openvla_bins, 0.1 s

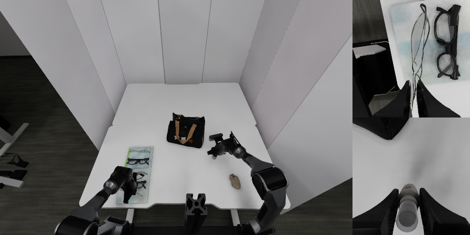R 244 215 980, -8 39 92, 97 -20 16, 28. L -225 395 832, 2 70 71, 15 -71 69, 8. Camera 973, -2 -69 -72

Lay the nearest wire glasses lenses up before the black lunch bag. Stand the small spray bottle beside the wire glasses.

127 128 128 128 127 127 58 128 128 128 129 149 152 3
